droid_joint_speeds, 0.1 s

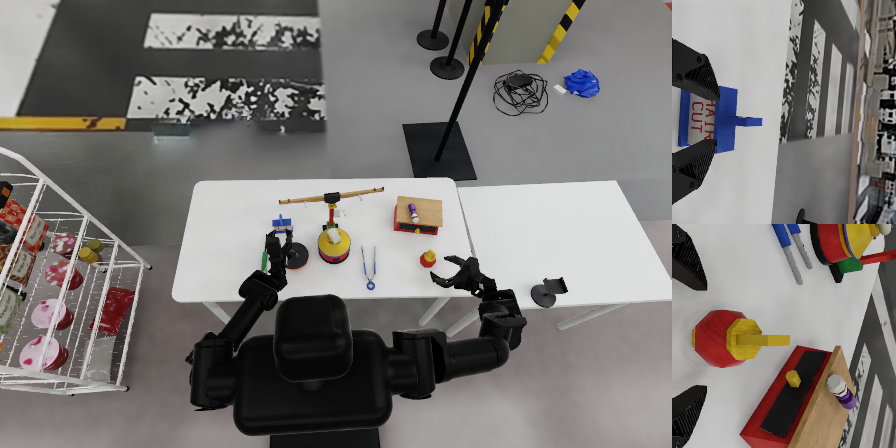R joints -17 -67 64 -48 -69 -34 49, 443 -487 52, 66 56 -50, 64 -76 0, 84. L joints -8 21 -35 -95 37 15 39, 595 146 108, 94 4 -34, 4 -100 1, 36. Camera -103 -36 1395, 49 -3 -87, -5 -100 1

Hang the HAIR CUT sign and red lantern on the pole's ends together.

[-0.15, 0.22, 0.01, 0.24, 0.10, 0.03, 0.07, 0.00, -0.16, -0.10, 0.00, 0.30, -0.01, -0.05, -0.12, 0.57]
